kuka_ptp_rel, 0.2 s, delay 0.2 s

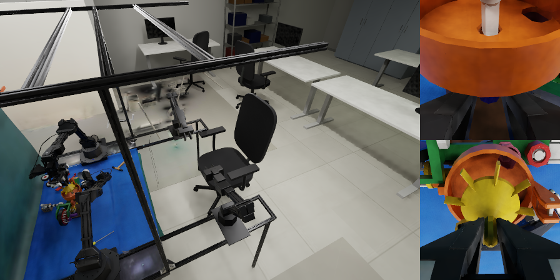R joints -11 24 -30 -1 95 89, 91 -1 235, 0 -1 -100, -19 -98 1, 9. L joints -12 51 -21 63 98 -128, 85 -5 92, 93 26 -25, 27 -96 1, 18. Camera -346 1033 1182, -32 -70 -63, -91 42 0

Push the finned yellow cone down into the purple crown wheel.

R: PTP_REL {A1 -0.08, A2 -0.06, A3 0.98, A4 0.01, A5 -0.89, A6 -0.07}
R: GRIP(0.0)
L: GRIP(0.0)
